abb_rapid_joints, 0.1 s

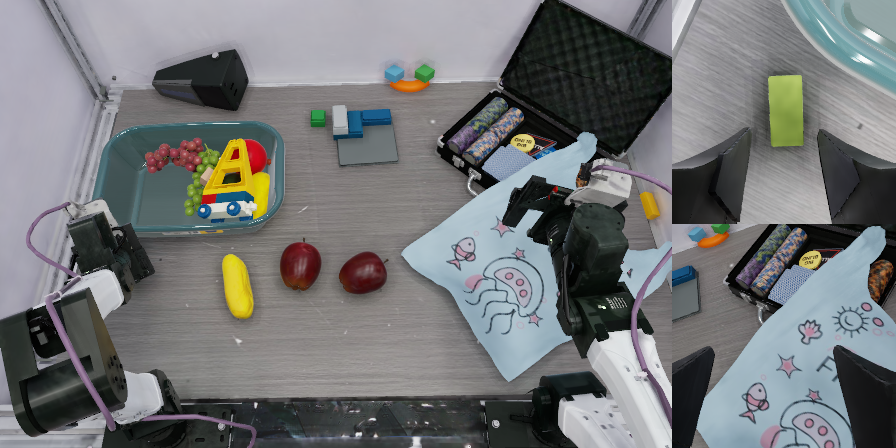R joints 6 41 28 -1 12 17, 302 -295 218, 97 -10 -23, -15 -96 -23, 85. L joints 21 79 26 6 -5 -5, 282 426 28, 60 32 -73, 47 -88 1, 48. Camera -172 14 970, 50 2 -87, 0 -100 -2
T_ROB_R: MoveAbsJ [6.5,40.8,27.9,-1.2,11.9,17.1], vmax, fine, tool0;
T_ROB_R: g_MoveTo 84.6;
T_ROB_L: MoveAbsJ [21.2,79.4,26.3,5.6,-4.8,-5.3], vmax, fine, tool0;
T_ROB_L: g_MoveTo 48.2;

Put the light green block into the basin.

T_ROB_L: MoveAbsJ [20.6,83.2,25.3,11.5,-6.5,-6.9], vmax, fine, tool0;
T_ROB_L: g_MoveTo 47.3;
